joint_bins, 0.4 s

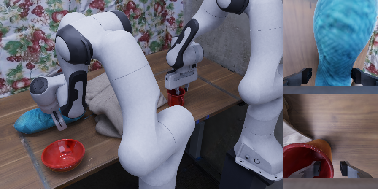R joints -6 20 2 -136 1 143 37, 458 -274 68, -22 3 -98, 5 -100 -5, 39. L joints 14 32 -8 -118 -74 164 38, 618 335 85, 46 -28 -84, 87 -1 49, 78. Camera -455 628 856, 69 -49 -54, -58 -82 0

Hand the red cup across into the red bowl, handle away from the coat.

128 129 128 129 128 127 128 0 106 111 158 115 190 96 63 255
